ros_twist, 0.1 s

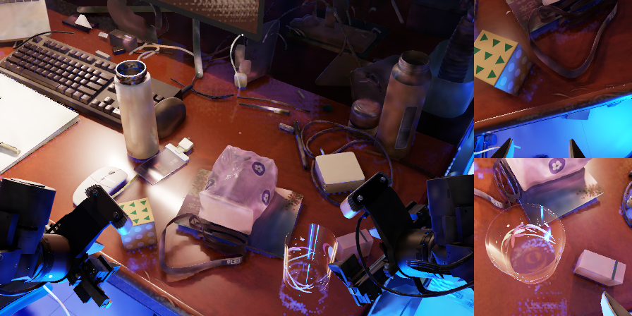R 342 -171 125, 53 52 -67, 72 -69 3, 88. L 319 184 101, 58 -37 -73, -67 -72 -17, 39. Camera -129 -36 719, 74 5 -68, 7 -100 0

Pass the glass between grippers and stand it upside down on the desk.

right_twist: {linear: {x: 0.007, y: 0.018, z: 0.000}, angular: {x: -0.03, y: 0.04, z: 0.11}}
right_gripper: {position: 0.088}
left_twist: {linear: {x: 0.072, y: -0.126, z: -0.013}, angular: {x: 0.41, y: 0.53, z: -0.75}}
left_gripper: {position: 0.038}
